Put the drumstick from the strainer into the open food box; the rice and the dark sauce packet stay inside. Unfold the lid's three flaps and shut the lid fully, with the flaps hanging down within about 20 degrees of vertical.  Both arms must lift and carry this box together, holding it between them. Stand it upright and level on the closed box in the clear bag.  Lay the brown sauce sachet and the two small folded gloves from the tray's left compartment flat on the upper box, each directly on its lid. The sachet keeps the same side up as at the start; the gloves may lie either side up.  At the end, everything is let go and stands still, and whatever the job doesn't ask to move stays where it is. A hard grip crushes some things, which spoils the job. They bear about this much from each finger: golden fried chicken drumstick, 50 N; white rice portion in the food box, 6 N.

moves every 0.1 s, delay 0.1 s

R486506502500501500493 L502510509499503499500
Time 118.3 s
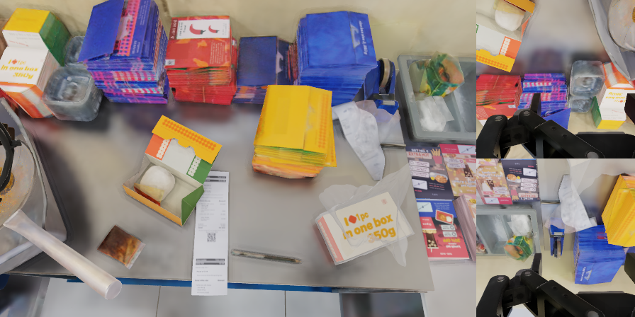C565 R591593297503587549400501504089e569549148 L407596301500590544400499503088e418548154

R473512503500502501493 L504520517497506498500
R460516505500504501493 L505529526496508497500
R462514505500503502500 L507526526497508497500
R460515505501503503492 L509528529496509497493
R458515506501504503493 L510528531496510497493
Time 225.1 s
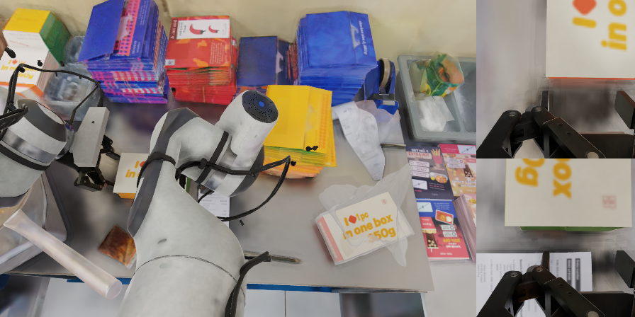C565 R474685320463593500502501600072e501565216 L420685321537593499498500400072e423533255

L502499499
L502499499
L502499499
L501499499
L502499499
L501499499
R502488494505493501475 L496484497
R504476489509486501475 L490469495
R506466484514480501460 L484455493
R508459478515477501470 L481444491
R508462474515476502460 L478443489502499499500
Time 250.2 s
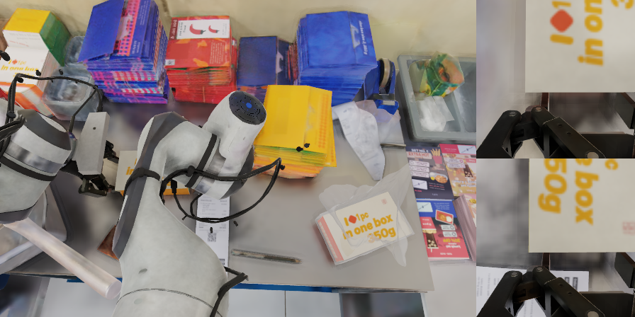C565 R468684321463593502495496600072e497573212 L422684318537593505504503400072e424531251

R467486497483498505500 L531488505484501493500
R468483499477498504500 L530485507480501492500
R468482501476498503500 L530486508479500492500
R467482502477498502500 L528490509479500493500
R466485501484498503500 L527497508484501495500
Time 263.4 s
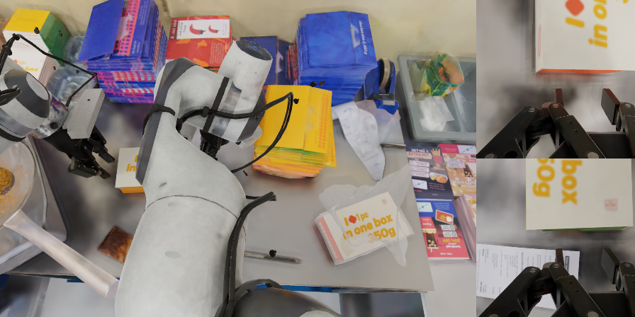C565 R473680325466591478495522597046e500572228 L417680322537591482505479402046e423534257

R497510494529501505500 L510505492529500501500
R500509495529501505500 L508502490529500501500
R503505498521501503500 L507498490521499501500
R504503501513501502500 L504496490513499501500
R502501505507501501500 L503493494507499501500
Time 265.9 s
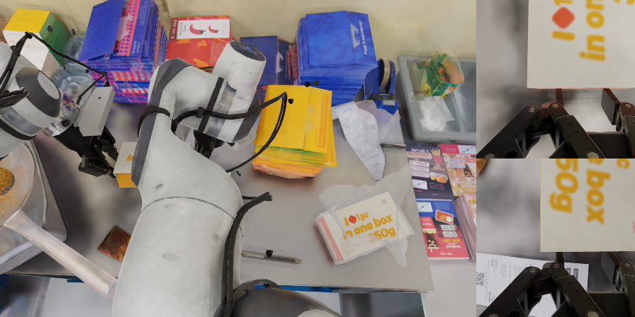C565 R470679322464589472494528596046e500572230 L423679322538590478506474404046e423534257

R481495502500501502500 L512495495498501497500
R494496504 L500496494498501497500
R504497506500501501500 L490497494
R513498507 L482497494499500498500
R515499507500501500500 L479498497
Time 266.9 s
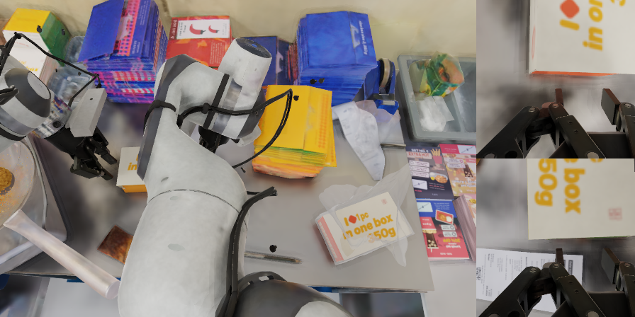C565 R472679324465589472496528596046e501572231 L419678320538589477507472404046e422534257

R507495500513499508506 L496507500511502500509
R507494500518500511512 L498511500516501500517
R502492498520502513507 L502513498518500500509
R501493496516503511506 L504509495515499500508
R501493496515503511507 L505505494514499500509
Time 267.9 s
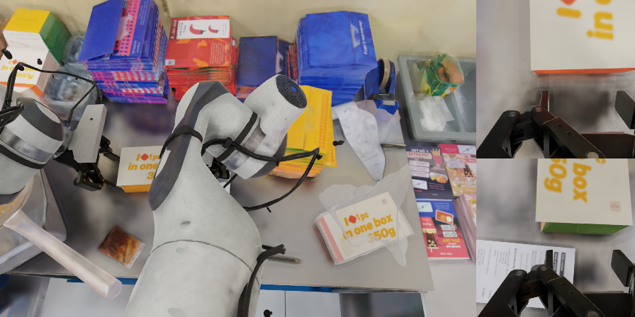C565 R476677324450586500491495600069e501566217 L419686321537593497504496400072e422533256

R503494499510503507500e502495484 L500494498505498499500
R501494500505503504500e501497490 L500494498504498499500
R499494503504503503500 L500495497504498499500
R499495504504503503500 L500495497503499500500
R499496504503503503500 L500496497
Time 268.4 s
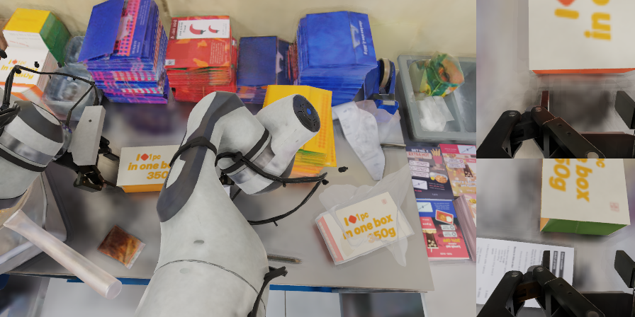C565 R477676323445583508492486599072e501564213 L418685321537593500505498400072e422532254

R500497502503502502500 L501497498
hold
hold
L500502501
L499502501
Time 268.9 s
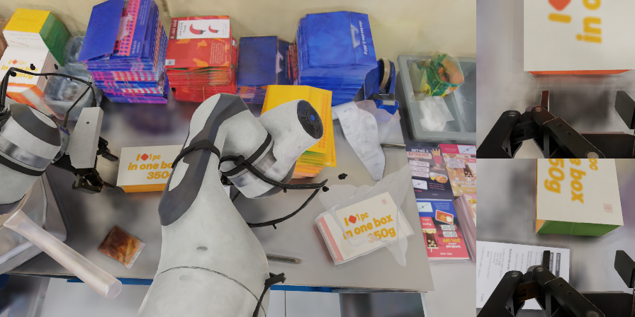C565 R477675324444582511495483598072e501564212 L419684320538593502505500400072e421531252

L499502501
L499502501
L499502501
L499502501
L499502501
L499502501
L499502501
L499502501
L499502501
L499502501
L499502502
L499501502
L499501502
hold
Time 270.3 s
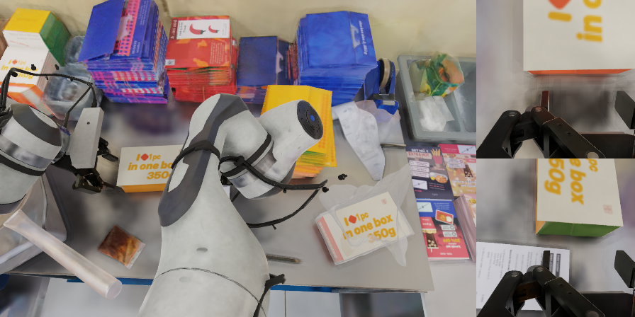C565 R476675324444582511495483598072e501564212 L419684320537593502505500400072e421531253

hold
hold
hold
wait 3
R499496495504494499480 L496485500
R500491490509488498480 L491471500
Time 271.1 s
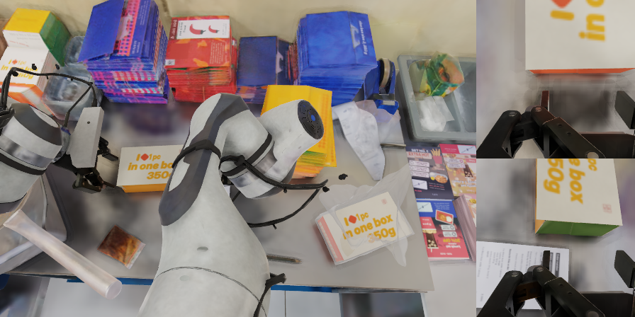C565 R477675324444582511494482598071e501564212 L418685320537593502505500400072e421531253

R500490490509489498482 L492470500
R501487486511487497479 L491459498
R501485482512485496480 L492452496
R501488485510488497482 L494459494
R501488484512487496478 L490457492499498499500
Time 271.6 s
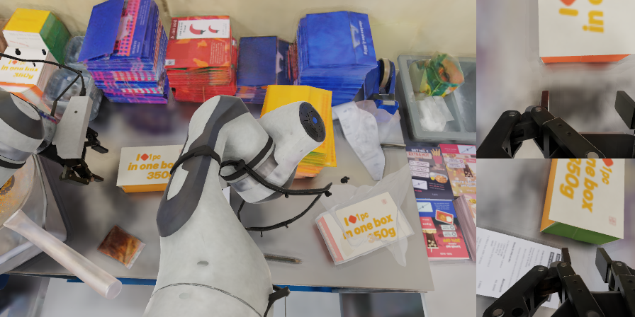C565 R476671321443581512478471593033e502562208 L414676323536593502504501400072e419529247

R501488484513485496480 L484457490499498501500
R501490487511488496482 L487466489
R499490486512488497487 L482464488499498502500
R497491486513487497488 L477463486498498504500
R497492489511488497489 L480469486498498504500
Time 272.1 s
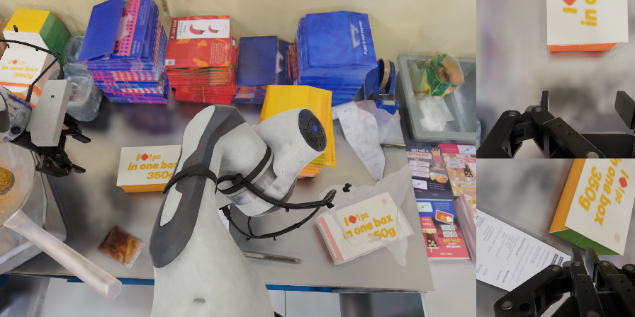C565 R475668317444582514461460583006e503561202 L407664323533594503504502400072e416525237

R495492489512487497500 L477466487498498504500
R493492489514486497500 L474464487498498504500
R494494491513488497500 L477468488498498504500
R491495490514487497500 L485475490498498502500
R489497489516485496500 L494484491
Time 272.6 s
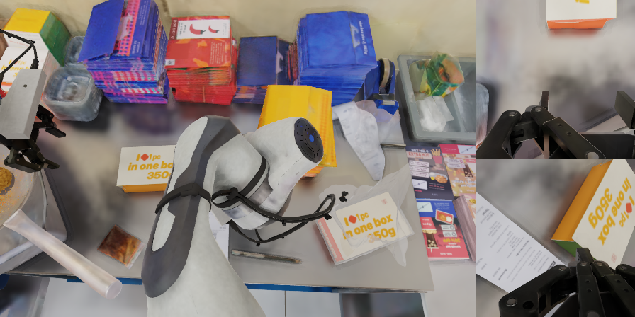C565 R472667313444581514446451569000e504561196 L397655322527596503505502400072e414523229

R486498488518483495500 L499490491
R485499488519481495500 L500494492
R485500489520481494500 L500494492
R486501491521481494500 L500494492
R485503492522481493500 L500494494
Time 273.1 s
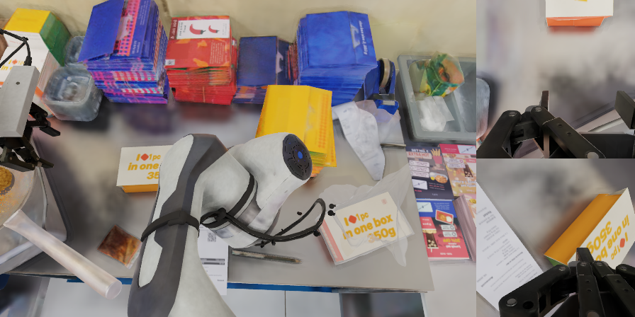C565 R466666307441579516432441544000e505562190 L396653321526596502506501400072e413523227

R482504492522481493500 L500494496
R480506493522481492500 L500495497
R478508494522481492500 L500498498
R475510498521482493500
R473511502520483493500 L501502499
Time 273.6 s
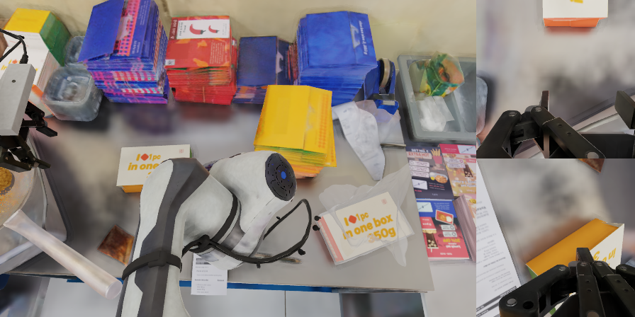C565 R458666302440578518422438512000e505567183 L396651320526596502506500400072e413523225

R468514505519485494500 L501503499
R466515508517487494500 L501503499
R471515508514490494500 L501502499
R474516510512492494500 L501502500
R478516511511493495500
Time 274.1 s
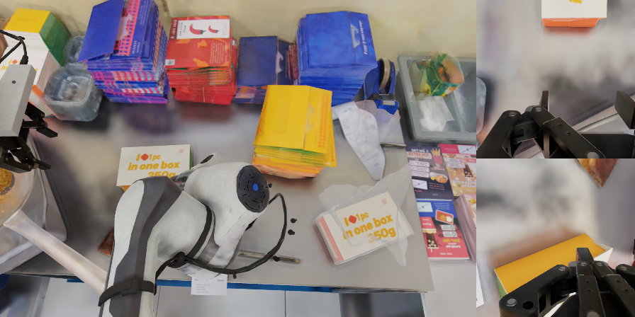C565 R448669301440577520420441488000e502575179 L396651320527596501506500400072e413523225

R481516512510494496500
R485515512508496497500
R489515513507498497500
R492515513505499497500
R494515512505499497500
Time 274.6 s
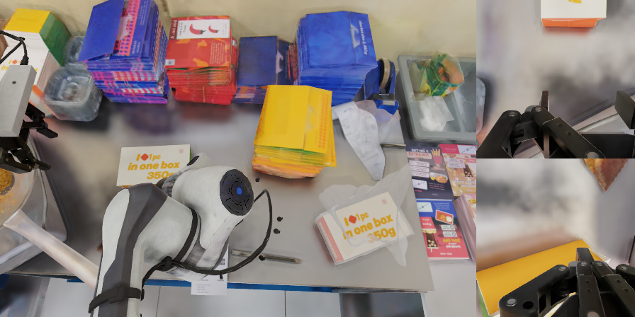C565 R443673301440577521420443479000e500580179 L396651319527596501506500400072e413523225

R495515512504500497500
R496516511504500498500
R496514511504500498500
R496512510504500498500
R496509510504500497500
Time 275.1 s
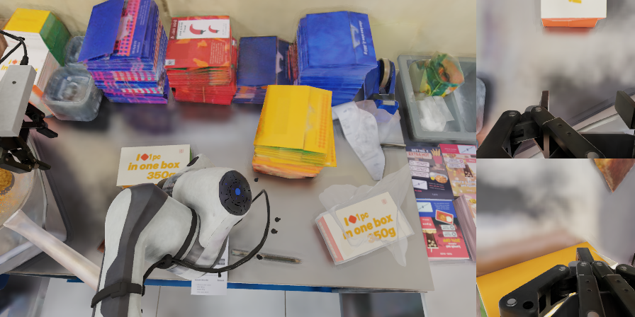C565 R443676302440577521420443479000e499582180 L396651320527596501507500400072e413523225

R496507509504500497500
R496506509504500497500
R496506509504500498500
R497507509503500498500
R501507508503501497500
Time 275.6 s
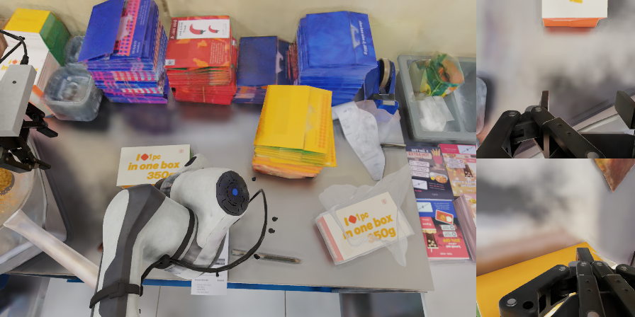C565 R442676303439577521421444478000e499583180 L396651320526596502506500400072e413523225

R504507507502501497500
R504504505
R503501503
R502498500
R500497498
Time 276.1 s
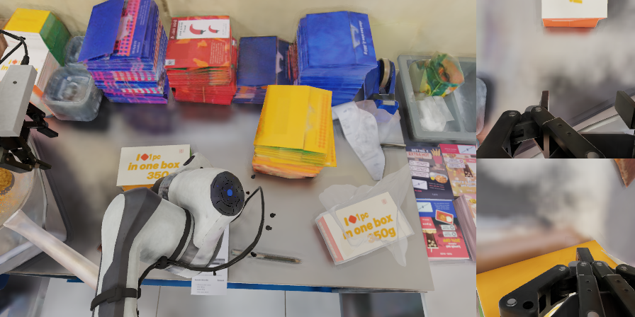C565 R442679305442578524419447476000e498589180 L397651320526596502506500400072e413523225

R500497497
R500498496
R500498496
R500499495
R500499496
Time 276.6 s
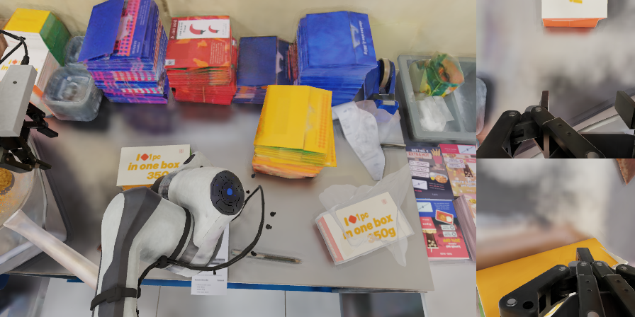C565 R442678306442578524419447476000e498590180 L397651320526596502506500400072e413523225

R501499496
R501499497
R502499498
R502499498
R502499498
R502499498
R502499498
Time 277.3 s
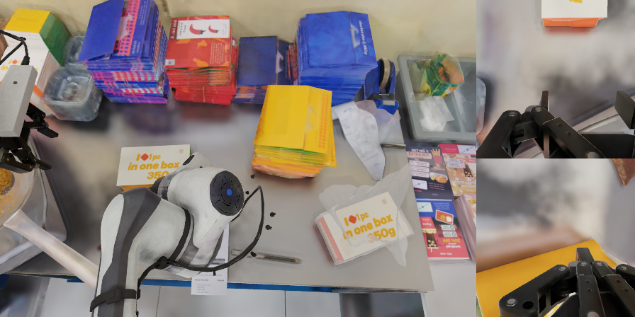C565 R442679305442578524419447476000e498589179 L397652320526596502506500400072e413523225

R501498498
R500498499
hold
hold
hold
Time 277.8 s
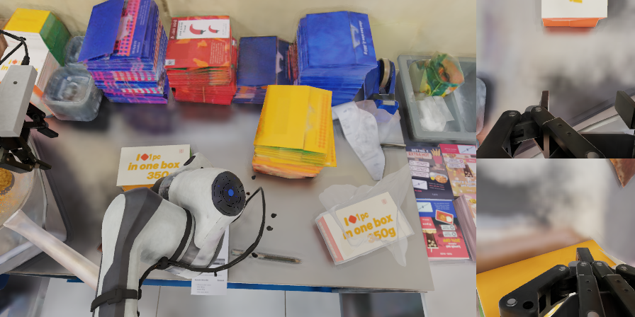C565 R442678305442578523419446477000e498589179 L397652320526596502506500400072e413523225

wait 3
R500499504
R499498508
R498497511
R498496514
R498494513
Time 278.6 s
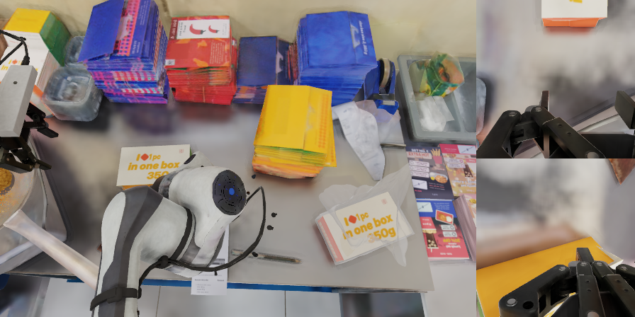C565 R442677305441577524419445477000e498588180 L397652320526596502506500400072e413523225

R497492512
R496490510
R496489509
R497489510
R497488510
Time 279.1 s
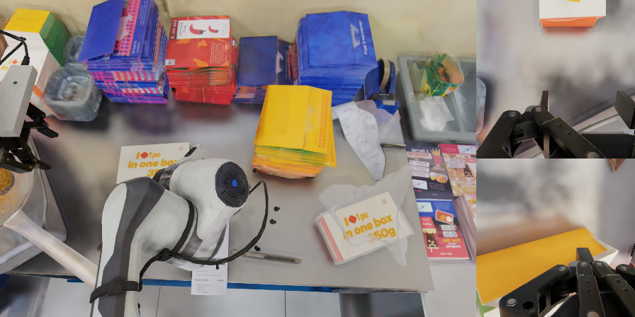C565 R442673308440576524420445477000e498587181 L397652320526596502506500400072e413523225

R497488510
R497489510
R497489511498500497500
R497489511498500497500
R496489512498501496500
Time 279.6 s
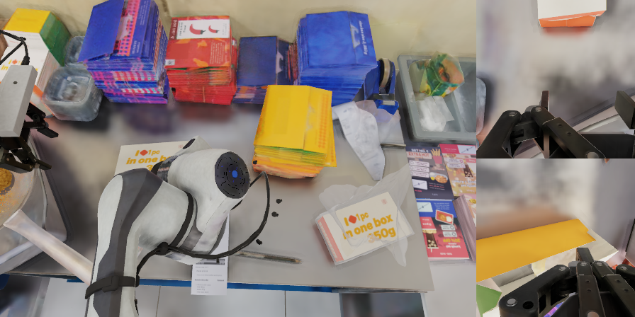C565 R442668310440576524420445475000e498585181 L397652320526596502506500400072e413523225

R496489512498502495500
R495490513499502494500
R495490513499502494500
R495491514499502493500
R496491515499502493500
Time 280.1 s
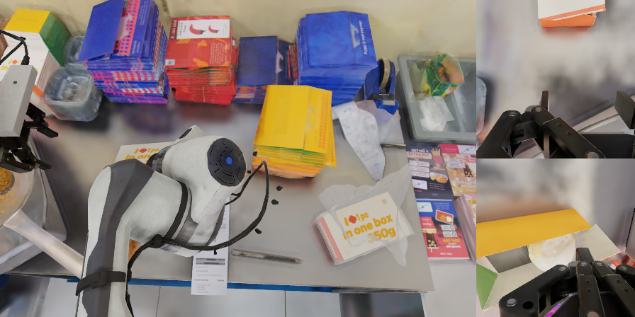C565 R442663312443578525418448476000e498584183 L396652320526596502506500400072e413523225

R495491516499502493500
R495491517500503493500
R495492517498503493500
R496493517496502492500
R496493517494502492500
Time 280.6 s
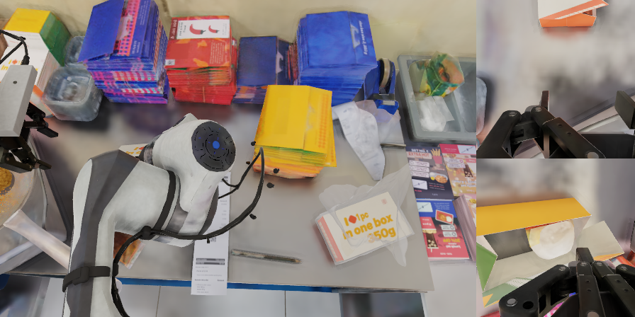C565 R442659316448581525415452478000e498583185 L396652320526597502506500400072e413523225

R495492518493502492500
R495494516495502494500
R495497512497501495500
R496500508498501496500
R496502505499501496500
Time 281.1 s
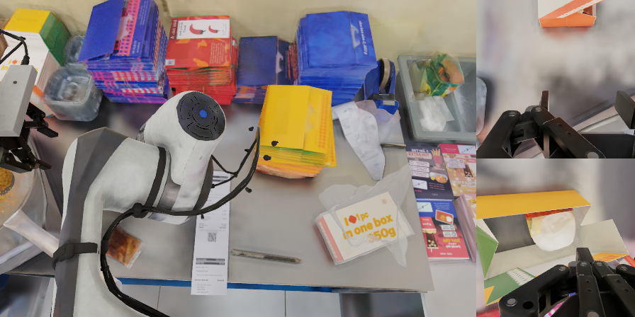C565 R442656319451585521413455482000e496582190 L396652320526596502506500400072e413523225

R496502504499501496500
R496502504499501496500
R496502504
R497502505
R499502504
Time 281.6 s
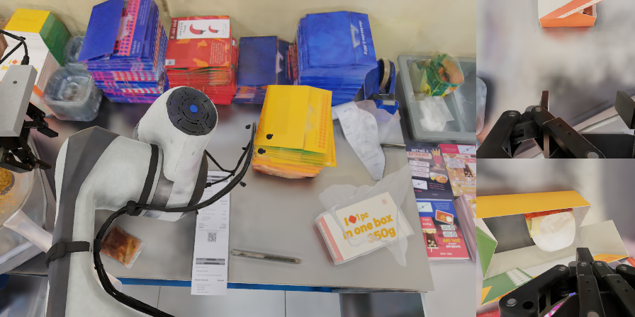C565 R441656320454586520411457483000e496582191 L397652320526596502506500400072e413523225

R501503502
R501503500
R501502499
hold
hold
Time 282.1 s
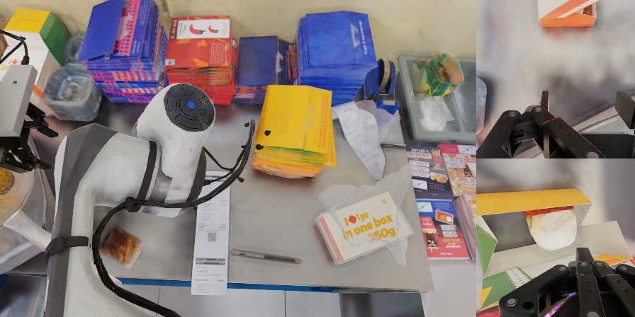C565 R441656321455587520411457483000e496582193 L397652320526596502506500400072e413523225

hold
R501496504496499499500
R501493508490498497500
R500489513486497496500
R498484519483497496500
R496482522483498497500
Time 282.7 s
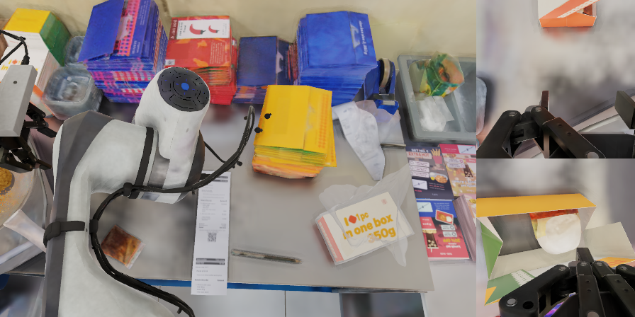C565 R443657321459590512409460486000e495582198 L397652320526596502506500400072e413523225

R494482522482499496500
R492483520482499496500
R490486518482499495500
R489489518482499495500
R489490518482498495500
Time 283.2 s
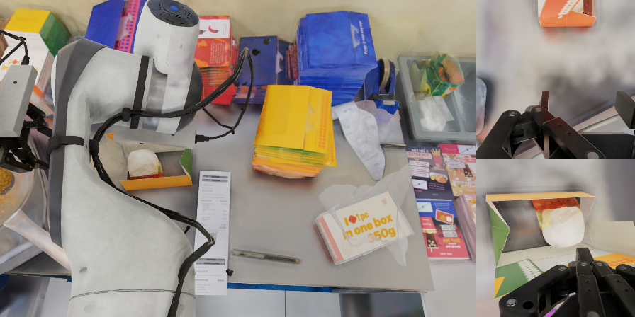C565 R444653328465593493407464494000e495579217 L397652320526596502506500400072e413523225

R489490518482498495500
R489490517482497495500
R492494508495497498500
R495499499508497501500
R497504487519498503500
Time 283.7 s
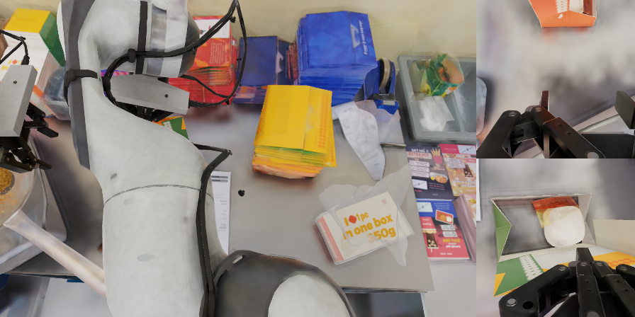C565 R443652335471592473405470501000e500580238 L397652320526596502506500400072e413523225

R498508479525498504500
R502511478527498505500
R506512483528499506500
R508513492528499507500
R509515501528499508500
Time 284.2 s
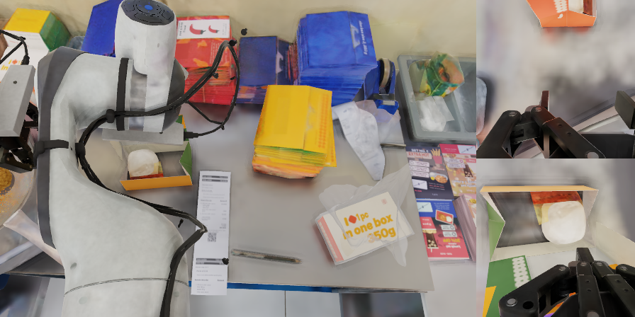C565 R441656330470595498405470491000e495580218 L397652320526596502506500400072e413523225

R509515506527499507500
R508514508525499506500
R507512508522499505500
R506508507516499503500
R505506506515500503500
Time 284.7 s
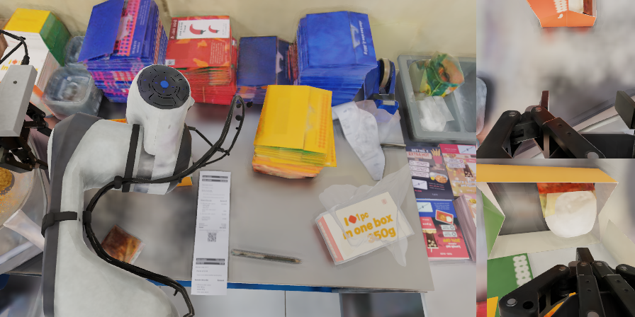C565 R441661330465591521407468482000e494585202 L397652320526596502506500400072e413523225

R504505506515500504500
R504506506516499504500
R505508504516499504500
R506506503513499502500
R506502503510500502500e501513485
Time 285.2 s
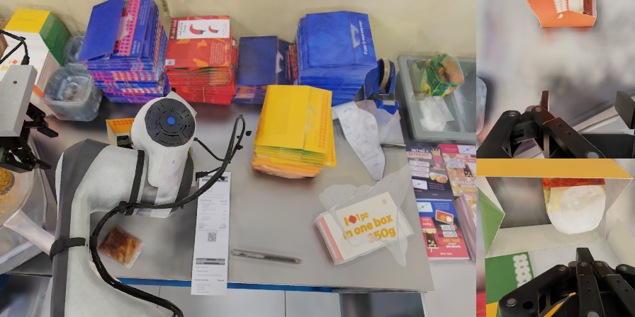C565 R441665331463586534408469477000e493590196 L397652320526596502506500400072e413523225

R506499503507500501500e501509489
R505497503505500502500
R504497502504499502500
R504497502504499502500
R504497501504500502500
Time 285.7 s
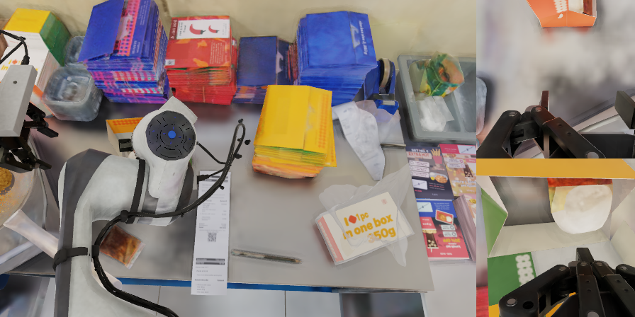C565 R442665332463585538407471476000e493592194 L397652320526596502506500400072e413523225

R503498500503500501500
hold
hold
hold
hold
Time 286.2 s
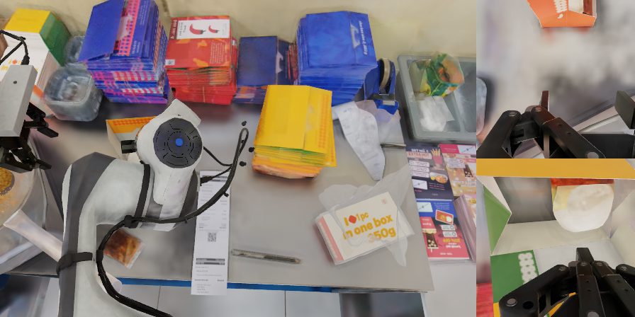C565 R443665331462583541408470475000e494592192 L397652320526596502506500400072e413523225

hold
hold
hold
hold
hold
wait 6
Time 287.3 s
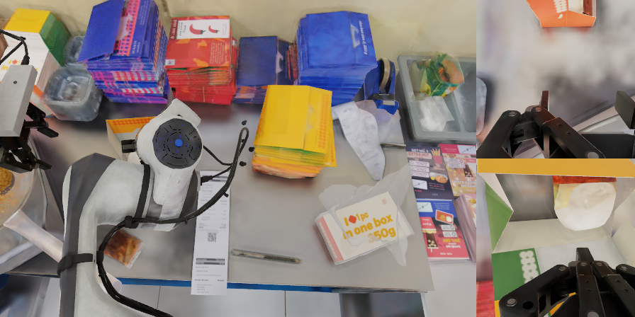C565 R443665332462583541408471474000e494593192 L397652320526596502506500400072e413523225

hold
R494500503
R490501505
R486501508501500501500
R485502510
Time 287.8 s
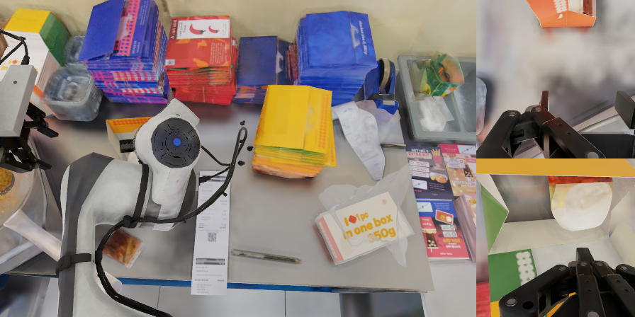C565 R442664332462583541408470475000e494593192 L397652320526596502506500400072e413523225

R487503511e497498515
R489504512500501499500e497497517
R491505512499501499500
R492503512498501498500
R492503512497500497500
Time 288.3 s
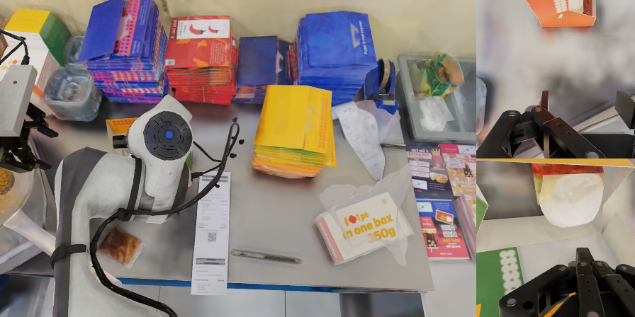C565 R437665334460583540409468475000e493594196 L397652320526596502506500400072e413523225

R493503510496500497500
R493503509494500496500
R493503509494500496500
R493503509492500496500
R493502509492499497500
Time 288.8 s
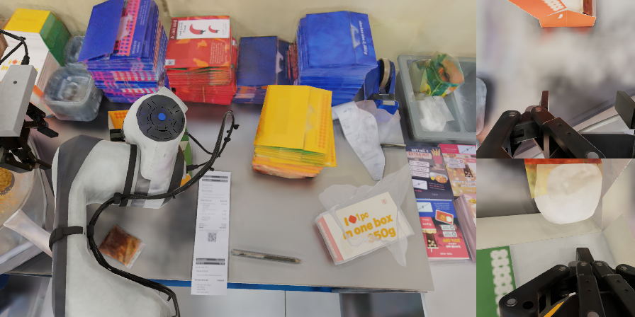C565 R435666337461585535408468478000e492594202 L397652320526596502506500400072e413523225

R493502508490499497500
R493502508490499497500
R493501508489500497500
R493500507488499497500
R493499506489499497500
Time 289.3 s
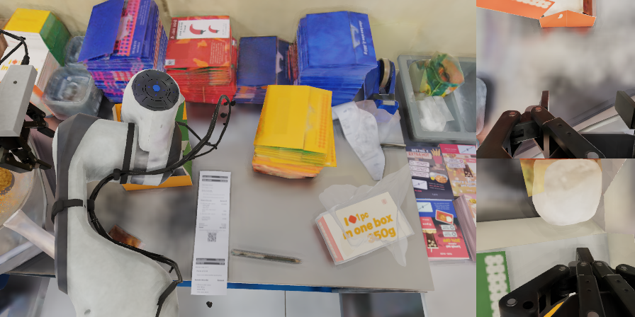C565 R434670340463590524407467482000e492594211 L397652320526596502506500400072e413523225

R493497506490499498500
R493495506491499498500
R493495504491499499500
R494494502493499499500
R494493500495498500500
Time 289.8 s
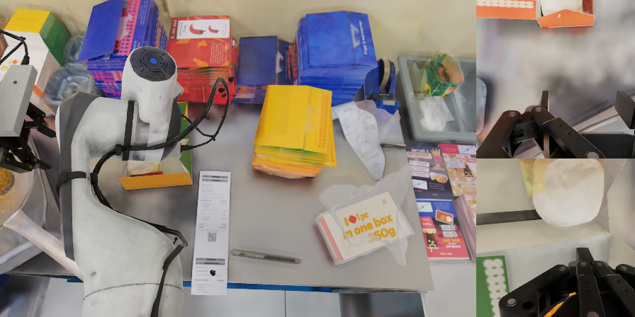C565 R433672342465593513407467487000e493594220 L397652320526596502506500400072e413523225

R494493499497498500500
R495492497
R495492497
R495492497
R495492497
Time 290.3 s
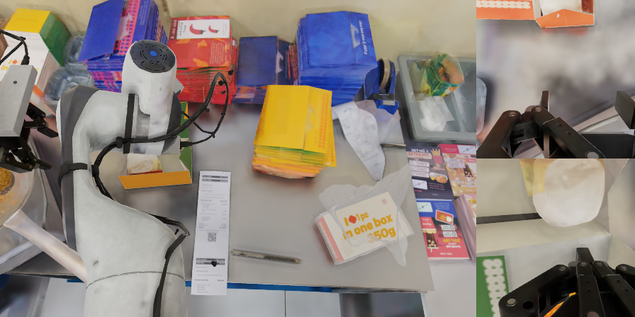C565 R433672342466593510407467487000e493594223 L397652320526596502506500400072e413523225

R496493499
R497494501
R499495503
R501497504
R502498504
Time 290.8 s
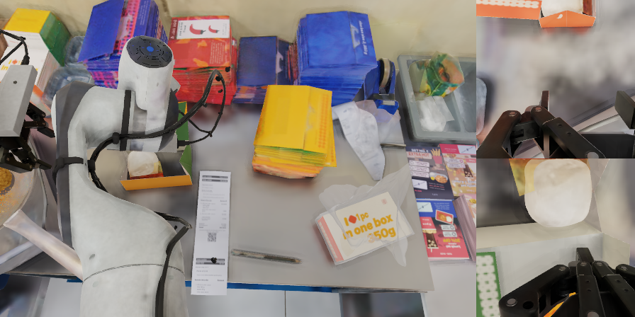C565 R431671341464593508407466487000e494590224 L397652320526596502506500400072e413523225

R502499503
R502499502
R502499501
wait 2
R501500501
R501501502
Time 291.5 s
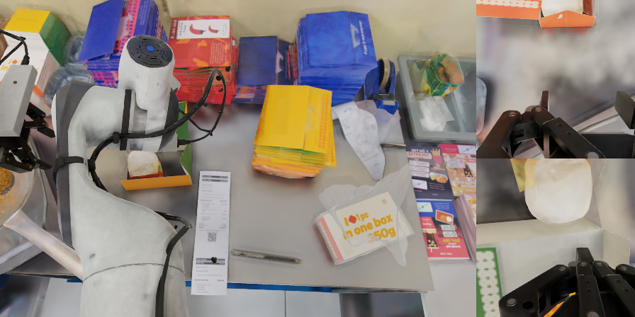C565 R431670342464593509407466487000e494590224 L397652320526596502506500400072e413523225

R500503503
R500504504499500499500
R500504505
R499505505
R498505505
R497505505
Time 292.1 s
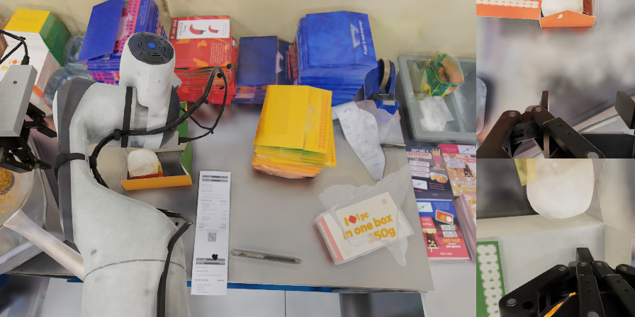C565 R432670343464593509407466487000e494590226 L397652320526596502506500400072e413523225

R497505504
R497505504
R498505504
R498505504
R498506504
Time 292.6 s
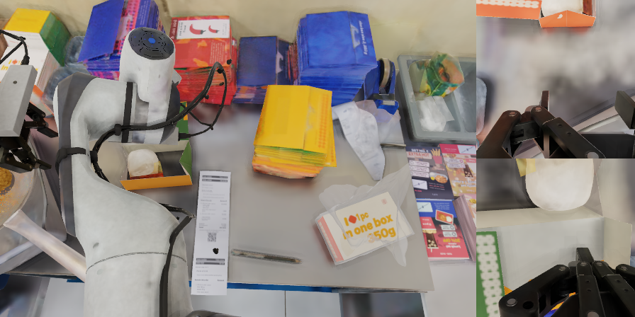C565 R432669345464593510407466486000e494590227 L397652320526596502506500400072e413523225

R498506505
R497506505
R497506505
R498507503
R498508501
